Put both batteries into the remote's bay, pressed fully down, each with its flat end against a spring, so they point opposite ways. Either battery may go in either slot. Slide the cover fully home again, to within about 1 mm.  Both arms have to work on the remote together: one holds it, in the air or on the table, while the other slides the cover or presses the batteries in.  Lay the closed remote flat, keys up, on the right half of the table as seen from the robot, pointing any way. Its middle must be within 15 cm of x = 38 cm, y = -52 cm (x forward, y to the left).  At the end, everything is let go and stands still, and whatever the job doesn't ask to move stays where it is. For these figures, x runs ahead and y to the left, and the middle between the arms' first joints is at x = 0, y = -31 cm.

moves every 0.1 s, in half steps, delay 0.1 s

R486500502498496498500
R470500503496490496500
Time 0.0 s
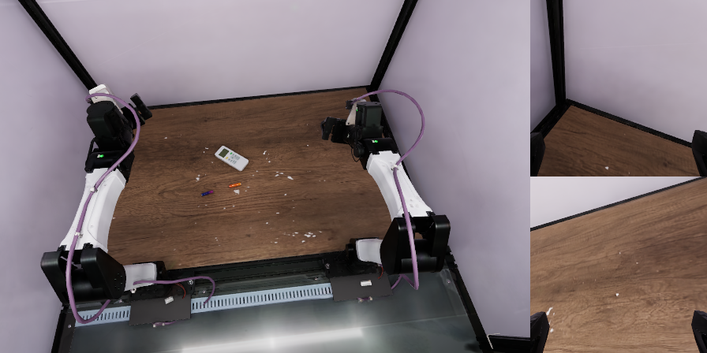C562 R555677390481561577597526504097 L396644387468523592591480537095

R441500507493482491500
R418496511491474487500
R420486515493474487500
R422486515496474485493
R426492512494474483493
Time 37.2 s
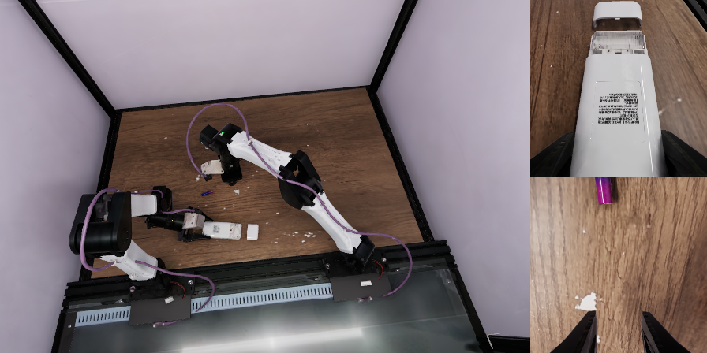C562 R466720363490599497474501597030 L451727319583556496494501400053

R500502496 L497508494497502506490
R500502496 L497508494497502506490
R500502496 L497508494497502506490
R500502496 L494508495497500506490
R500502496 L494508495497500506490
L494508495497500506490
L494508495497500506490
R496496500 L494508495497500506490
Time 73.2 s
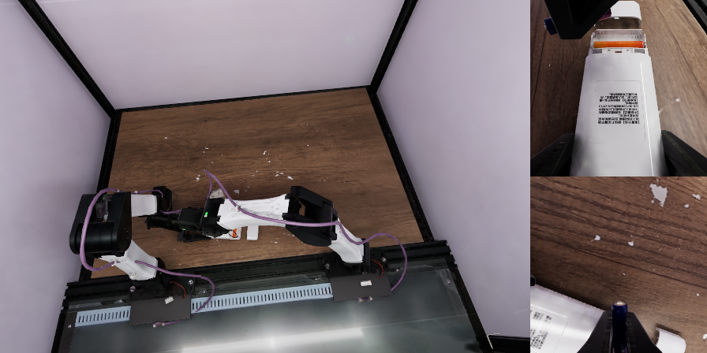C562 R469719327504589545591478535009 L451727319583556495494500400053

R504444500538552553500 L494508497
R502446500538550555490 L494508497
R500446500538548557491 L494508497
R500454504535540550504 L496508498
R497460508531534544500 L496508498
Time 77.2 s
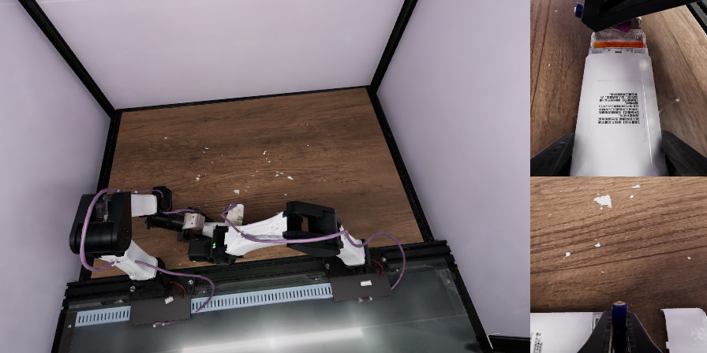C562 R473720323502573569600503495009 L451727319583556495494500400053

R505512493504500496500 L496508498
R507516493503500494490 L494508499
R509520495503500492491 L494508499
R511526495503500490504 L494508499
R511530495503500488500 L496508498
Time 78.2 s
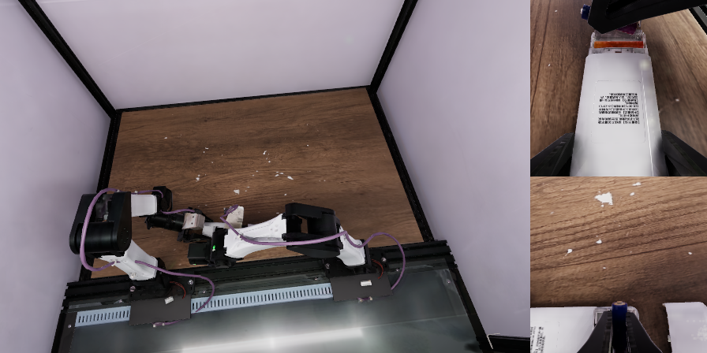C562 R473720322501572569600504495009 L451727319583556495494500400053

R512530497501500488500 L496508498
R512530497501500488490 L496508498
R512526497501500488491 L496508498
R508516497501500492504 L494508499
R504506498 L494508499
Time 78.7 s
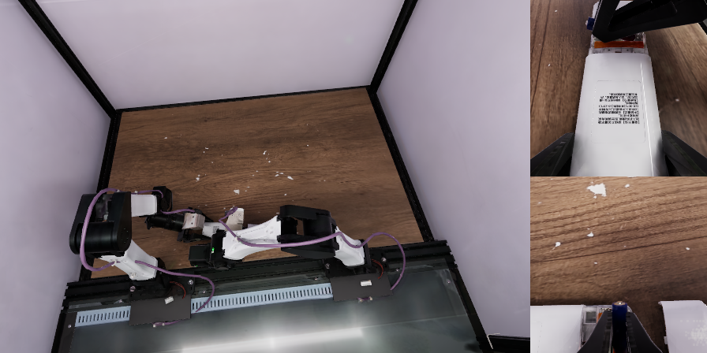C562 R474724322504571570600499495009 L451727319583556495494500400053

L494508499
R500502500498500500490 L496508498
L496508498
R500502500498500500504 L496508498
R500502500498500500514 L494508499
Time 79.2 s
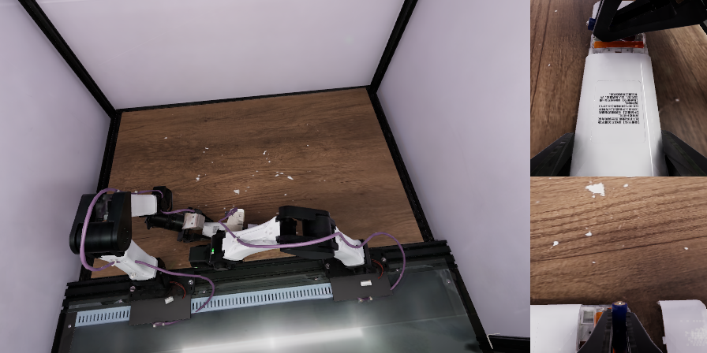C562 R474724322505571570600499495009 L451727319583556495494500400053

L494508499
L494508499
R494502499498500502490 L496508498
R492502499500500504490 L496508498
R494502499500500504493 L496508498
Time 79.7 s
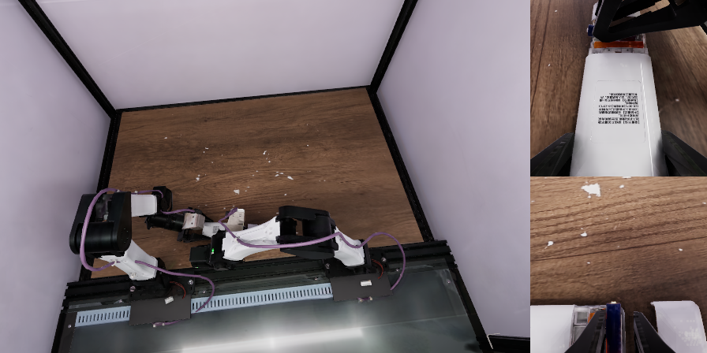C562 R475724322506571570600497495016 L451727319583556495494500400053

R494500497 L494508499
R498500500 L494508499
L494508499
R498500500498500500508 L496508498
R500500500498500500508 L496508498
R498500498498500500506 L496508498
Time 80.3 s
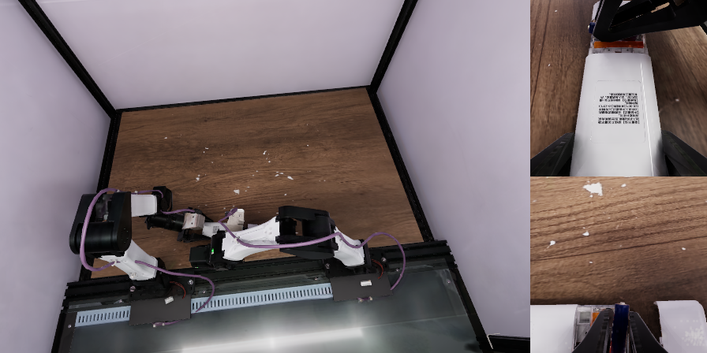C562 R475724322506571570600497495016 L451727319583556495494500400053

R494500497 L494508499
R494500497 L494508499
R494500499 L494508499
R494500497 L496508498
R494500497 L496508498
R494500497 L496508498
R494500499 L494508499
R494500499 L494508499
R494500499 L494508499
R496502498 L496508498
R506502501 L496508498
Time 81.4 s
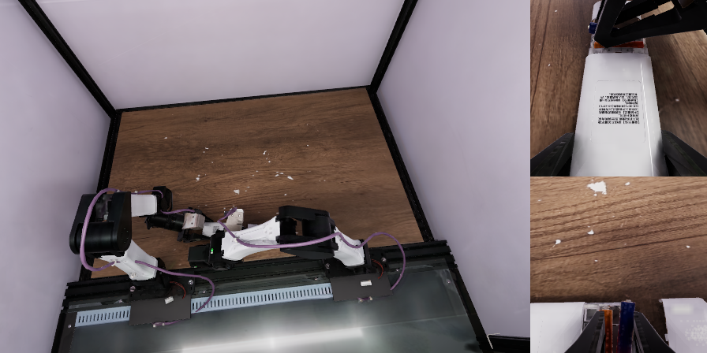C562 R473724321504572569600500494019 L451727319583556495494500400053

R516502504503498492500 L496508498
R516502504503500492500 L494508499
R516502502503498492500 L494508499
R516502502503500492500 L494508499
R516502504503500494500 L496508498
R516496504503500494494 L496508498
R514492504503500494494 L496508498
R512484501502500498495 L494508499
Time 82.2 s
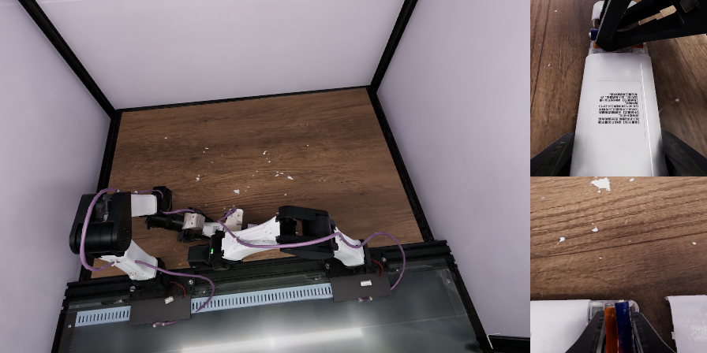C562 R473724321503572569600501495017 L451727319583556495494500400053

R510482501 L494508499
R508476499502500502500 L494508499
R506472501 L496508498
R502458502499500508508 L496508498
R497444506496500514508 L496508498
R498446514482500514507 L494508499
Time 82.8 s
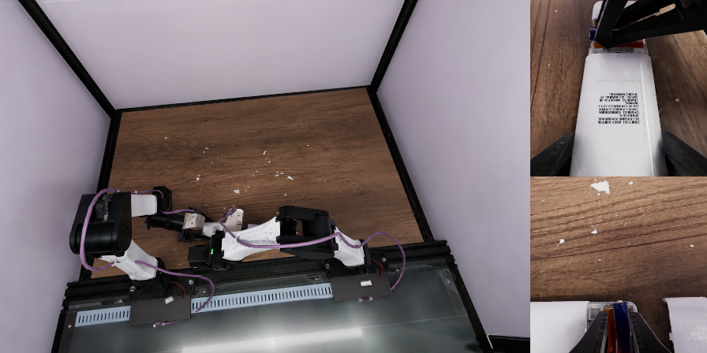C562 R473723321503572570600500495018 L451727319583556495494500400053

R496452520470498513500 L494508499
R499468530461500510506 L494508499
R498484532455498505505 L496508498
R495492524451496505508 L496508498
R490490517451494506505 L496508498
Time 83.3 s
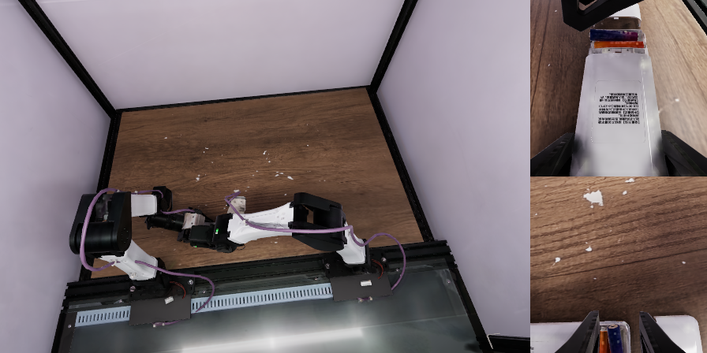C562 R475720327504582557600500493027 L451727319583556495494500400053

R483488510459494507505 L494508499
R481488504467494506500 L494508499
R482488498477494505500 L494508499
R485494492483496504500 L496508498
R489500495490498503500 L496508498
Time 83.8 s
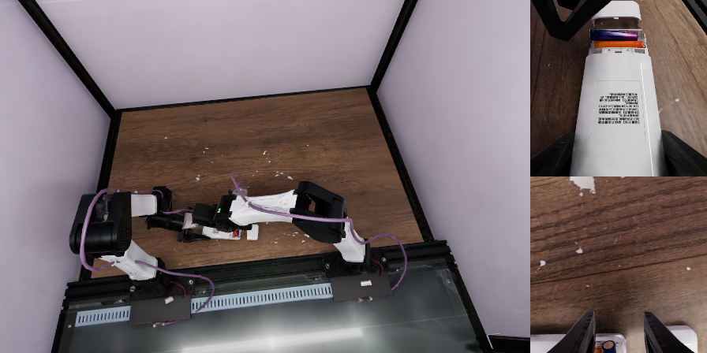C562 R476722329505592540600497495032 L451727319583556495494500400053

R490504499492500501500 L496508498
R490510501 L494508499
R490508503496502500500 L494508499
R489502505 L494508499
R487496505 L496508500
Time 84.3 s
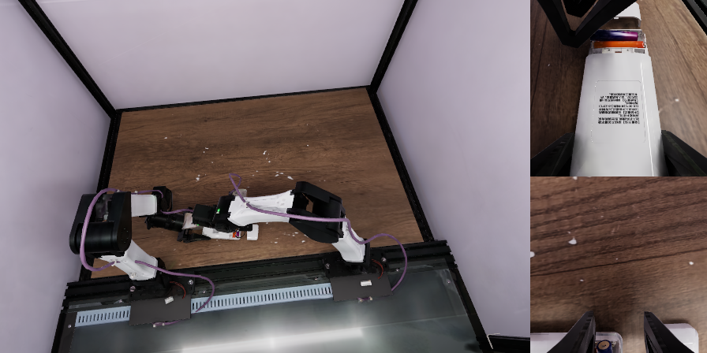C562 R476725328507593537600494496032 L451727319583556495494500400053

R487490505497502506500 L496508498
R485488504497502506500 L496508498
R485490504497502506500 L494508499
R487490505497502506500 L494508499
R494496503 L494508499
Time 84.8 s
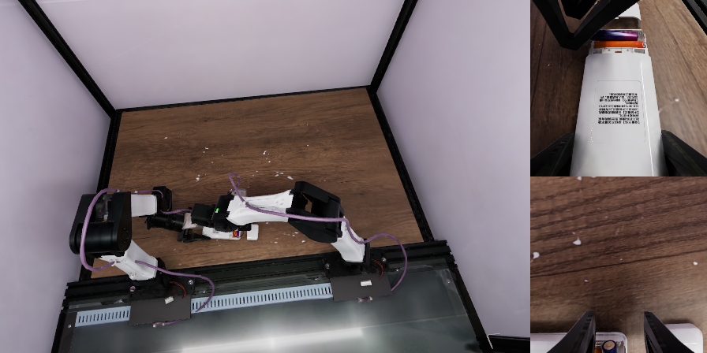C562 R475724329506593536600495496032 L451727319583556495494500400053

L496508498
L496508498
L496508500
L494508499
L494508499
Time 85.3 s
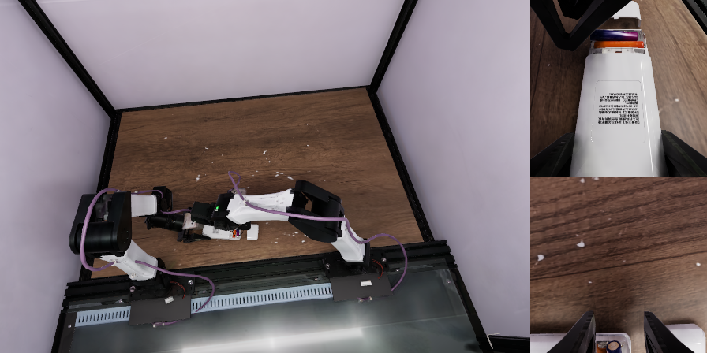C562 R475724329505593535600496495032 L451727319583556495494500400053

L494508499
R500500500500500500467 L496508500
R500500500500500500467 L496508498
R500500500500500500482 L496508500
L494508499
L494508499
